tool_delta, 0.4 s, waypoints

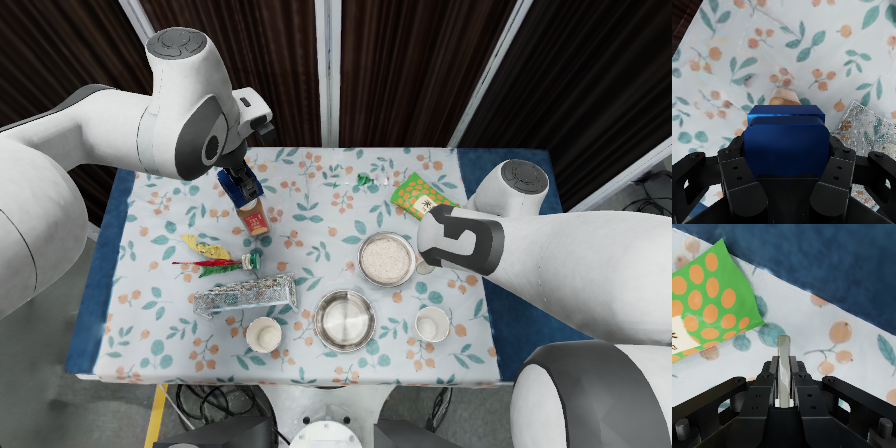R 281 811 280, 0 100 -1, 46 -1 -89, 8. L -183 656 367, 0 100 -1, 60 -1 -80, 59. Camera 880, 1 92 39, 100 -1 0

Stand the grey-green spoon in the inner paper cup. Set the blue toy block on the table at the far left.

R431503432494476570492 L387454512501500531460
